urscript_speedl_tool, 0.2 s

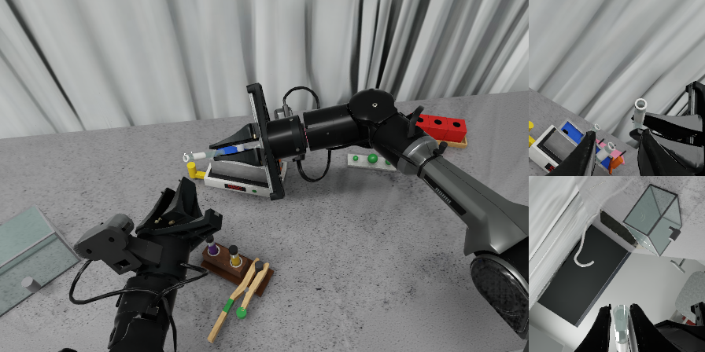R -65 435 374, -96 29 -3, 21 62 -76, 9. L -117 425 294, 3 0 100, 75 -66 -3, 28. Camera 657, 0 80 60, 100 0 0

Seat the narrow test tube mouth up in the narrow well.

speedl(in_tool([-0.002, 0.017, 0.022, 0.01, -0.07, 0.31]), a=5) # right
rq_move(255) # right
speedl(in_tool([0.005, 0.004, 0.001, 0.00, 0.00, -0.02]), a=5) # left
rq_move(184) # left
